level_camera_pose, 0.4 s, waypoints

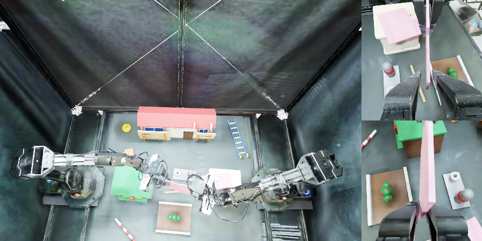R 76 1054 162, -61 78 17, 30 2 95, 3. L -34 1017 205, 78 55 -29, -30 -8 -95, 15. Camera 1238, 2 90 43, 100 -2 0
R519763290439578517530502595003 L492754301578555471470492405015

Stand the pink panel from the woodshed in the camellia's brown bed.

R519763290439578517529502596000 L484749303578556470469492405017
